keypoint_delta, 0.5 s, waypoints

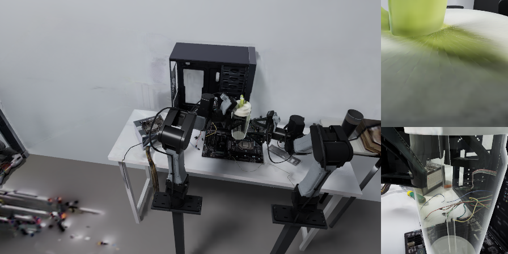R 288 782 862, -89 6 45, 45 1 89, 97. L 228 746 904, 97 15 21, 21 -2 -98, 76. Camera 979, 0 67 74, 100 0 0

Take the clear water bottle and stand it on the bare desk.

R457500531497499502507503507 L500499500498501510502500490
